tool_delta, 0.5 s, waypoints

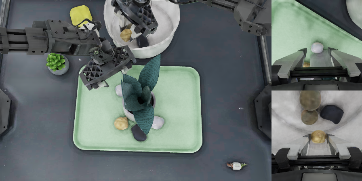R -17 739 401, -25 93 -26, 67 -3 -75, 38. L -51 731 245, 20 98 -8, 85 -13 50, 52. Camera 791, 1 96 28, 100 -1 0

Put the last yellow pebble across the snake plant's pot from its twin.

R494599422521490520482 L565553430492494507503
